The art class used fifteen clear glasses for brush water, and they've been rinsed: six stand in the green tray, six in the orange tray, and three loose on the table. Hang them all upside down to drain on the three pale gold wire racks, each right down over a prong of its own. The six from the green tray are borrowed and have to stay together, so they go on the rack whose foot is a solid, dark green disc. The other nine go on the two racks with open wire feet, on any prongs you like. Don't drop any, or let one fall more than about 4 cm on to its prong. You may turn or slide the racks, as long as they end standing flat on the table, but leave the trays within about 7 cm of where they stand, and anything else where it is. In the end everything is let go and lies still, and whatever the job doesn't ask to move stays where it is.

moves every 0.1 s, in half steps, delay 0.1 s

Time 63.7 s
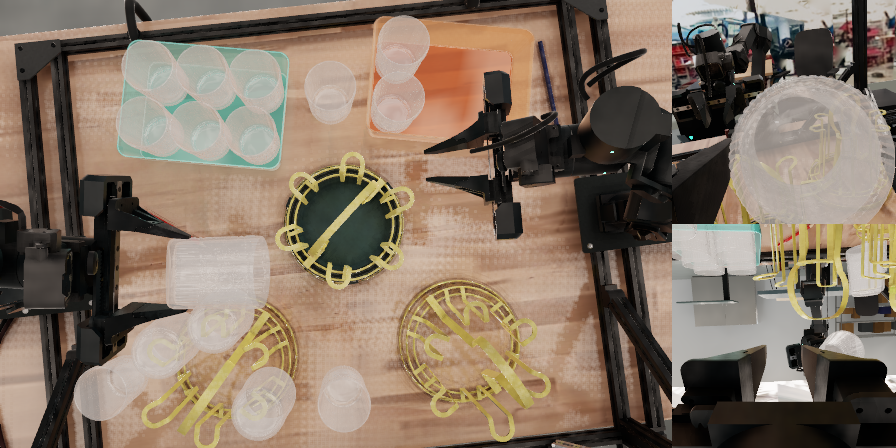C587 R524643276405530494506496400029 L460623244600502492491516402071

R491536529500502476500 L456506450508510523490
R494528522500502480500 L464504457508508519490
R494528522500502480500 L466504457506508519490
R492532527500502476500 L464504449508510523490
R494524522500502482500 L473502461507508517490
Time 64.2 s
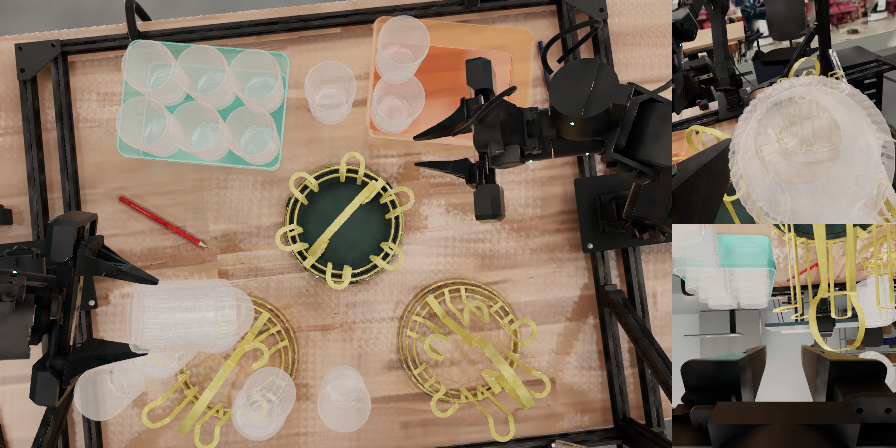C587 R522650282412547495503495400029 L451625232596521484480519404071

R496524522500502482500 L475500462507508517490
R494530528500502476500 L471504447506512525490
R495534532501504470500 L465502439509514529490
R495534530501504470500 L467500443509512529490
R496532528499504470500 L471496447509512529490
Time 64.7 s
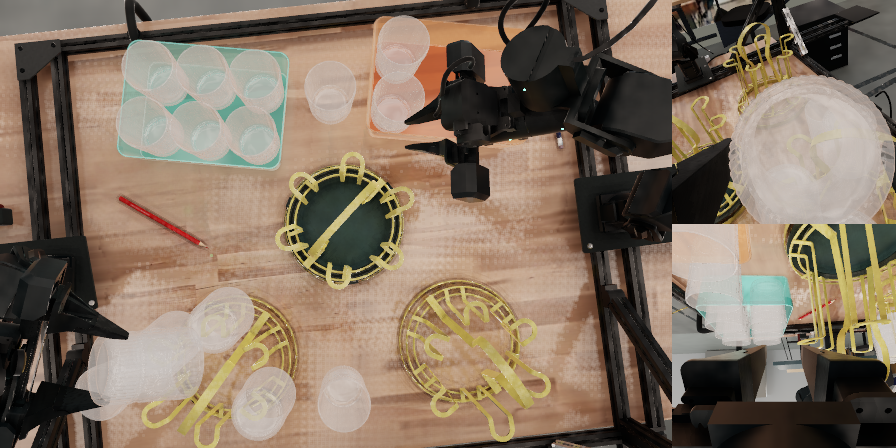C587 R521657289423564496501495400029 L442625219588541476465521409071

R498530528499504470500 L470496449509512531490
R498528524501504472500 L472498451509514529490
R498528522501504472500 L474498454509514529490
R500528520501504470500 L480502458509512529490
R500528518501502470500 L481508460511514529490
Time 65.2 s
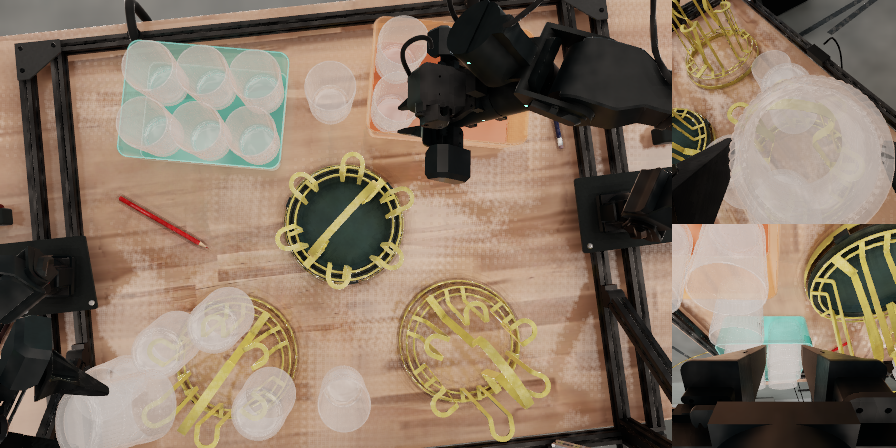C587 R520664295441581499496496400029 L436626206571565472450518416071

R501526514501504470500 L489518465511514529490
R501524510499504470500 L495522471509516529490
R501524508499504470500 L500526476509514529490
R501520506499502472500 L500524480510514527490
R502514504500502482500 L501514490505508516490
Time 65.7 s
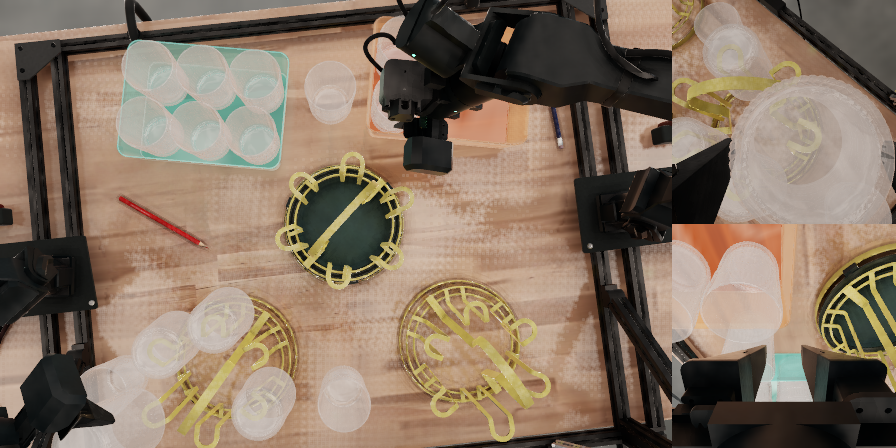C587 R520669299463593499494497400029 L434631198548583472436511424071

R502512502499502484500 L503512492503506512490
R502514502500502480500 L503512492503506510490
R502510502502502482500 L501512492503504510490
R504508500501502486500 L503508494501502506490
R502508500499502488500 L502506496
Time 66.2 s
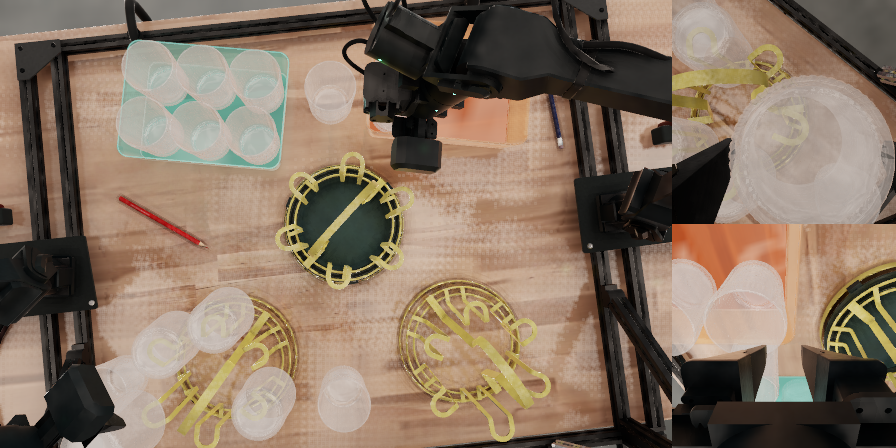C587 R520672299477597500492499400029 L434634196537589473432506427071

R502508500499502486500 L502508496500502502490
R502506500499502490500 L502506496
R502506498501502492500 L502504496
R502506500501502492500 L502506496
R502506500 L500506498
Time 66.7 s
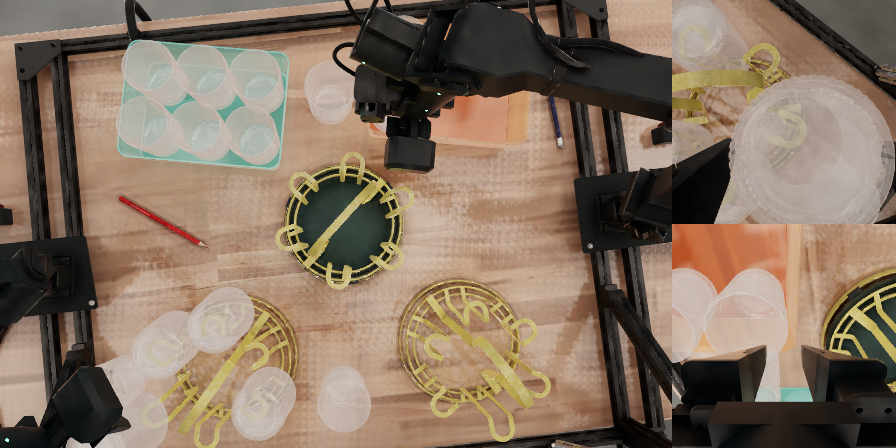C587 R520673299485599500491499400029 L435636196536589472431505428071

L500504498
R504504500
R504504500
R502504498
hold
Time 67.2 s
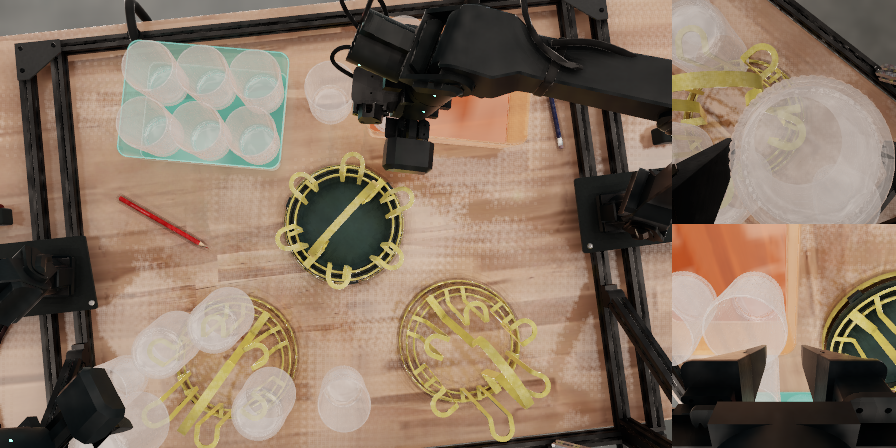C587 R521674299487599500491499400029 L435637195536589472431505428071

hold
R500510500 L502508500
R500520500 L504518500500502498490
R500526500 L508536501
R500528498 L510546499502502502490
R500526498 L510548499
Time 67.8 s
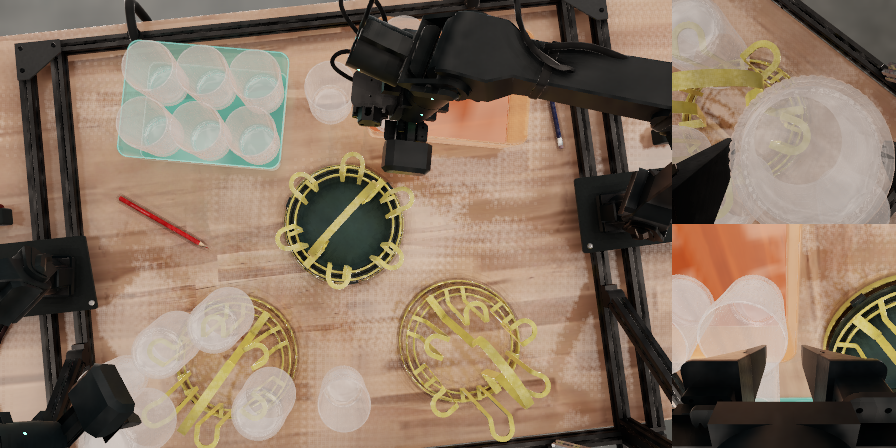C587 R521678299487599500491499400029 L436642195536589473430506428071

R500524498 L510546497502502504490
R500518502 L508546499504500504490
R500516502 L508542499504500504490
R498510500500498500470 L504536498502500504490
R500508498500498500470 L504532500502500504490
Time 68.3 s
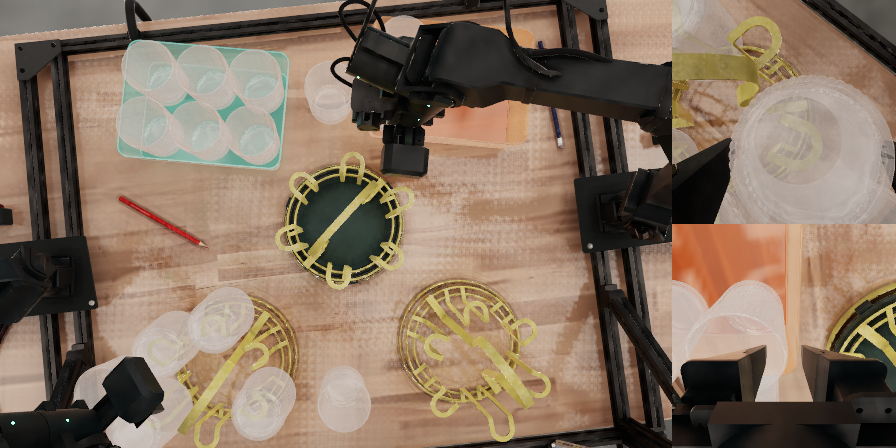C587 R521682299487599500490499400023 L438653195533591475430505429071

R500504498500500500483 L502520500
L502518498502500504490
L502518498
L502516500
L500514500500500502490
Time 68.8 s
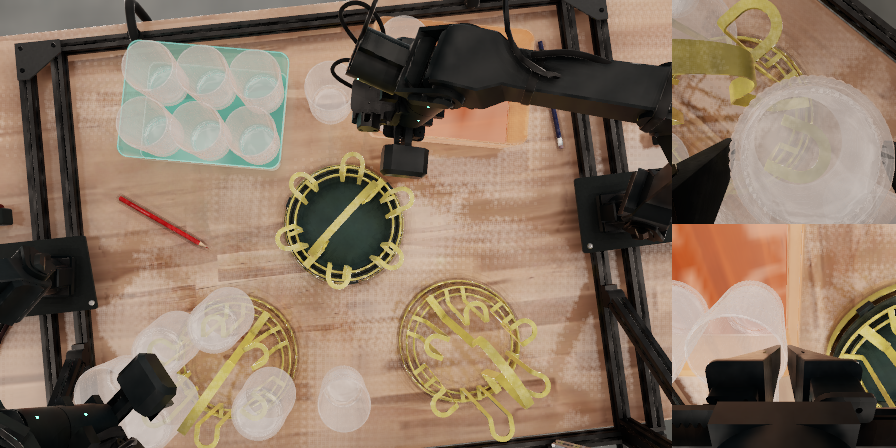C587 R521683299487599501491500400005 L439658195530592475430504429071

L500514500
L500512500502500502490
L500506500
L500506500
L502508502500500502490
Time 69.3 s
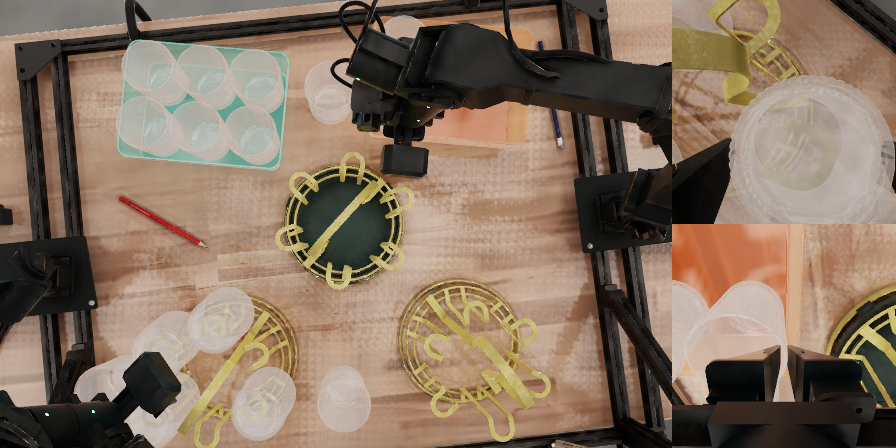C587 R521683299487599501491500400005 L439661195529593476430503429071

L502508502
L500506500
L498506498
hold
hold
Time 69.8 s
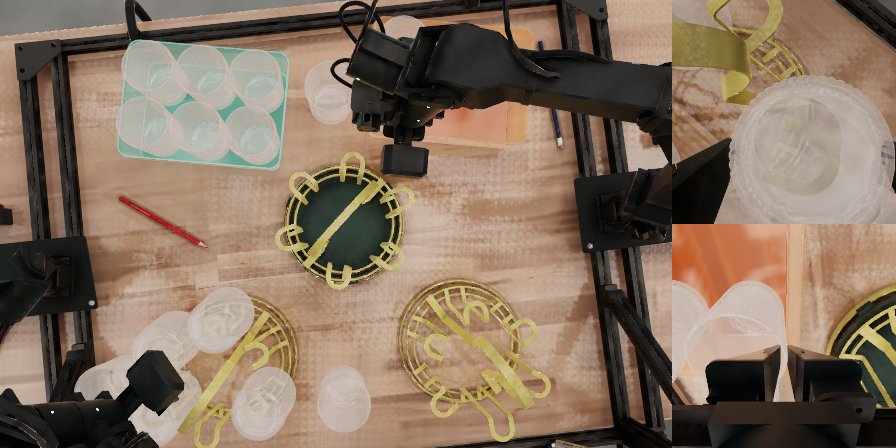C587 R521683299487599501491500400005 L439662195529593476430503429071

hold
hold
R502490500 L500500502500502502514
R500478500 L500500500500502502509
R500450500 L500496500500500500508
R502430498 L498494500
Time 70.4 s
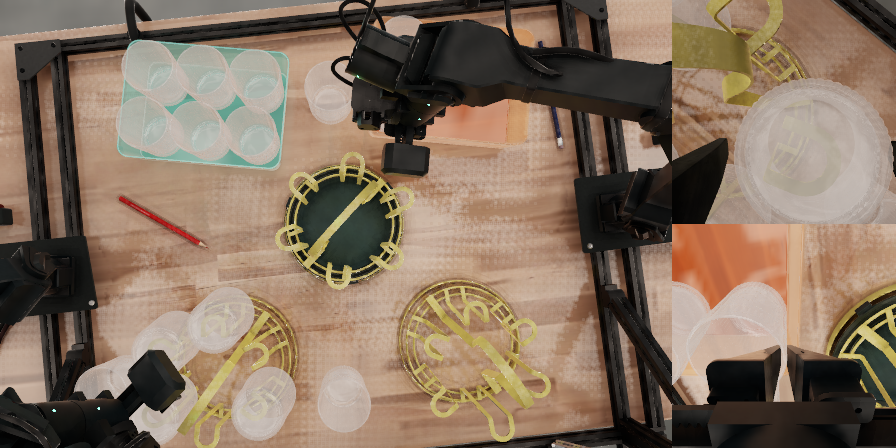C587 R521681299488599500490499400004 L439662195528593475430502429078

R498448502 L500496502
R500446500 L499478506500500498500
R500430500502500504496 L497460512500498496500
R500418496501498514496 L508444523495494486500
R501426492500498522496 L519440534492492479500
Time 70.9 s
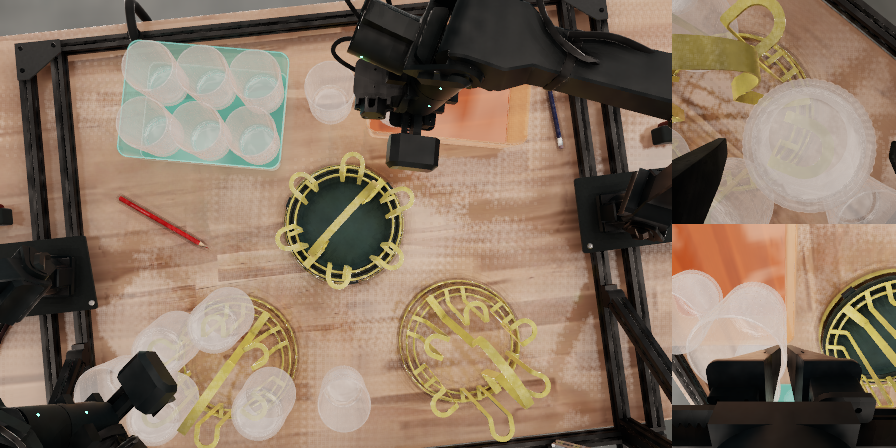C587 R521665299486599500491499400004 L439656196531592475431504428079

R497440484499498528496 L534448543490490473500
R498448482501498532496 L542458548491490469500
R499464486500498524496 L533476535494494477500
R499464484500498524496 L533478535494494477500
R500458478501496530496 L540474542490490473500
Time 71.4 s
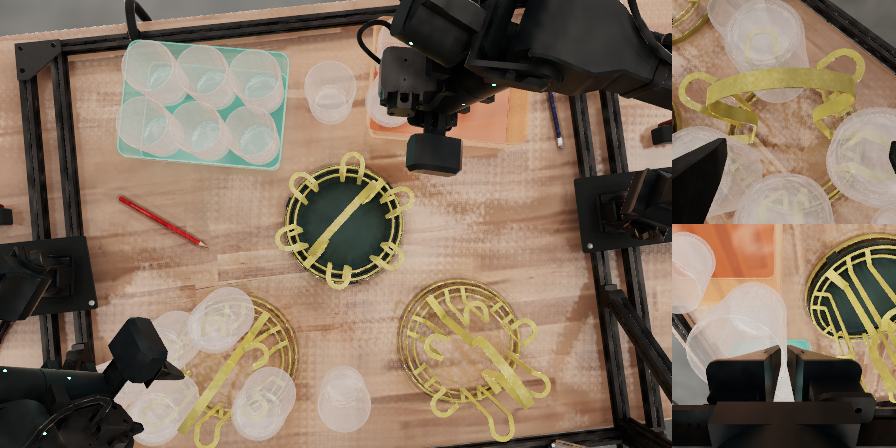C587 R520653295465594499493497400004 L447645206552581472439513422079

R499464484502498526496 L533478535492492479500
R498464482500498526496 L531476535492494479500
R500460476499498528496 L538472544490492473500
R500464480500498524496 L533478537494492477500
R500464480500498526496 L531476535494492477500
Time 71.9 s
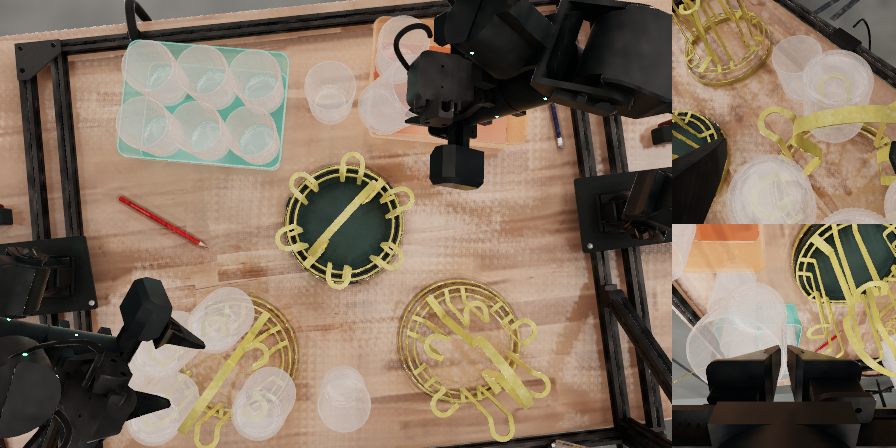C587 R520645290445584498495495400004 L457639216570565471448519417079

R500460476501498530496 L538470544490490473500
R500464478502498524496 L531474537492492477500
R500464478500498524496 L529474535494494479500
R502460474499498530496 L536470541492492475500
R500464480500498526496 L531472535494492477500
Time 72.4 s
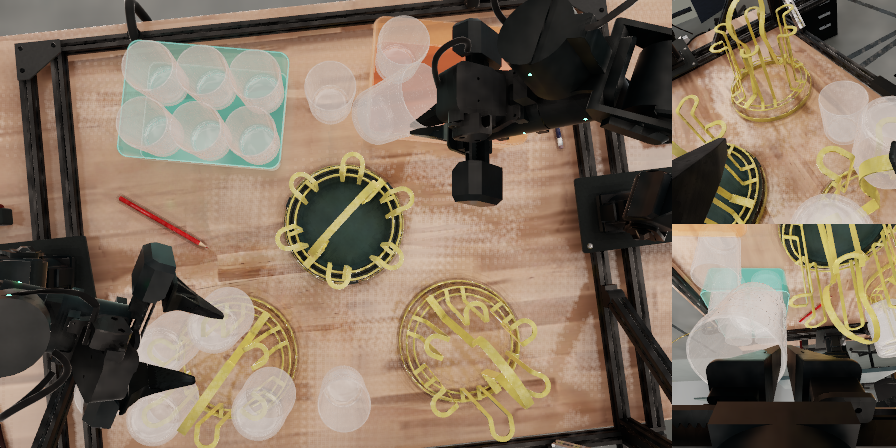C587 R520638285429570498498495400004 L465632225584547473459522411079

R500462478500498526496 L531472535492492475500
R502454472501496532496 L538466548489490471500
R503448466501496538496 L543456556487488467500
R503446466500496540496 L542454552489488465500
R503446466498498540496 L542456552489488465500
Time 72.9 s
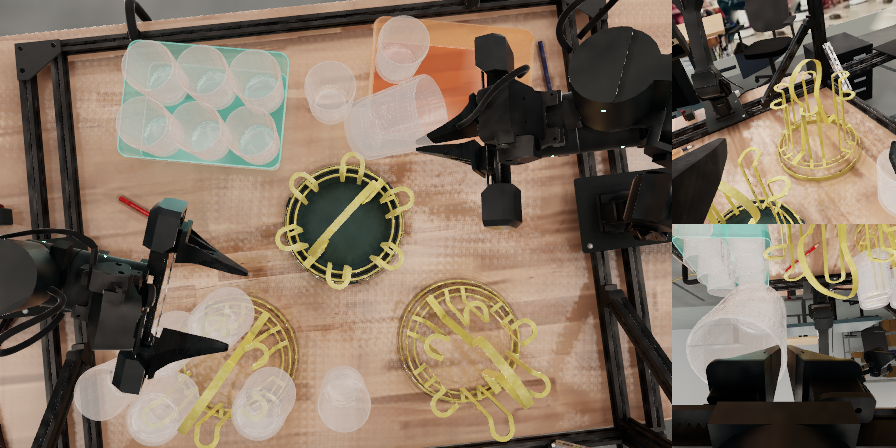C587 R520628278413549495502494400004 L475623236595522479474523406079

R503448464499498538496 L541454554489488465500
R505446464500498540496 L540452552487488465500
R505448466500498540496 L540450552487488465500
R505446466498498540496 L542448552487486465500
R505448466499498538496 L541446554487486467500
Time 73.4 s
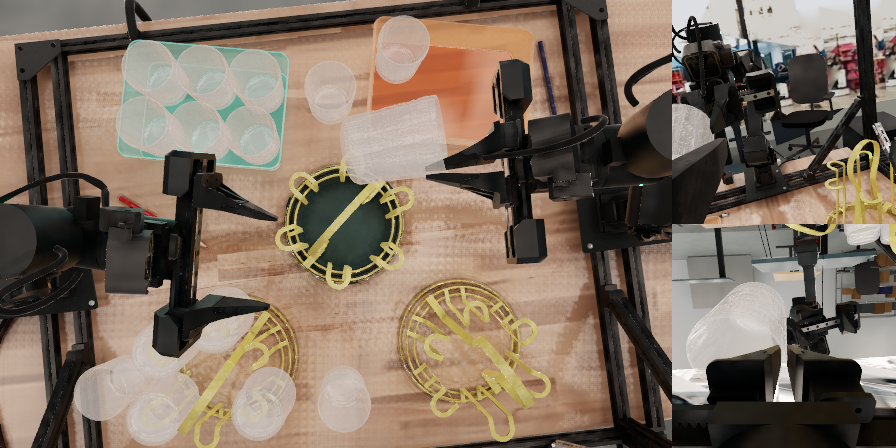C587 R520617269402518493506495400004 L485610249599489489491518402079

R507446466499498538496 L540446550489488465500
R507446468500498540496 L540448550489486465500
R507450470500496540496 L534456541487486465500
R508452473498496540496 L531460535487486465500
R506460478499498538496 L524470522489490469500
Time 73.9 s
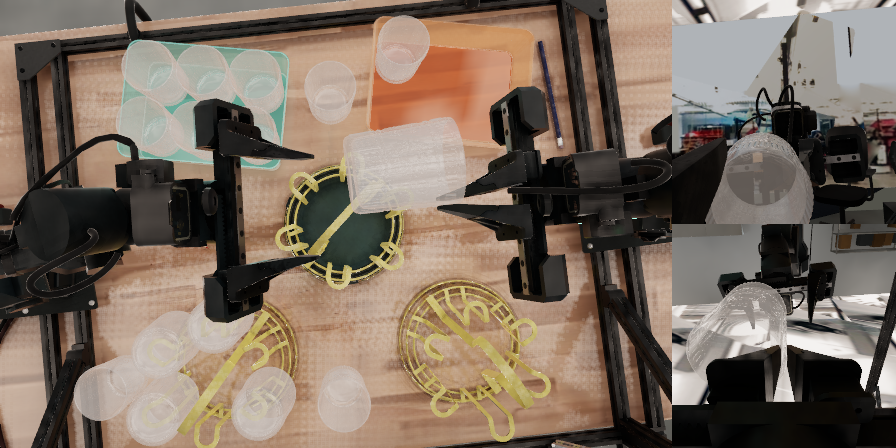C587 R520605261401486490510497401004 L495598261591459503507507400079

R506468482499498536496 L521476514492490475500
R505476490500500526496 L513486509495494486500
R505484494500500518496 L508494505499496492500
R502492498499500510496 L504502504
R504494500
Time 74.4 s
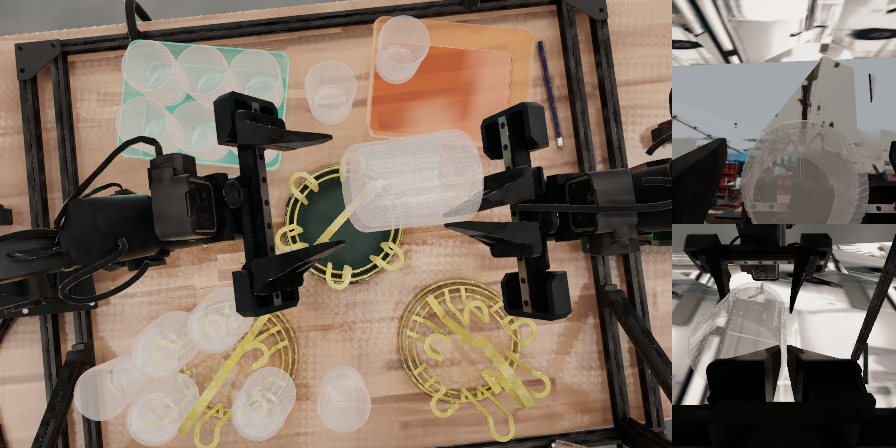C587 R520600258407465489512499401004 L499593263583445510513500401079

R504492500 L502500504
R502494500
R502492500
R502492500
R502494500
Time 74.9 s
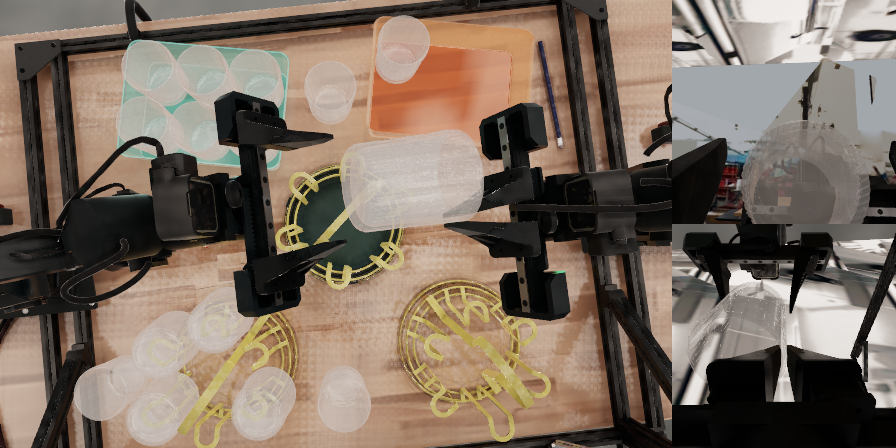C587 R520600258407464489512499401004 L499593263583445511513500401079

R502496500
hold
hold
hold
hold
